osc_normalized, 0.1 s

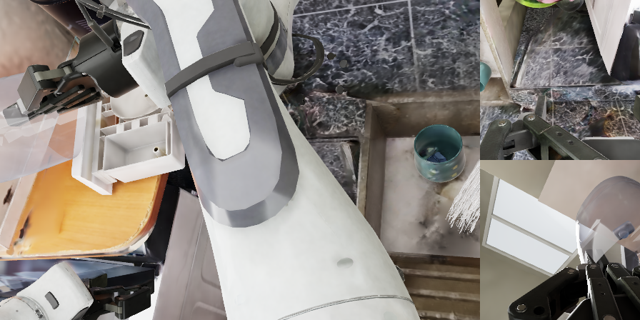R 376 259 897, -45 89 -1, 45 22 -87, 5. L 241 274 589, 46 1 -89, 1 100 2, 88. Camera 165 -197 1218, 39 41 -83, 17 -91 -37

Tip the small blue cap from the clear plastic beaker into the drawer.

[0.000, 0.000, 0.000, 0.000, 0.000, 0.000, 1.00, 0.000, 0.000, 0.000, 0.000, 0.000, 0.000, -1.00]
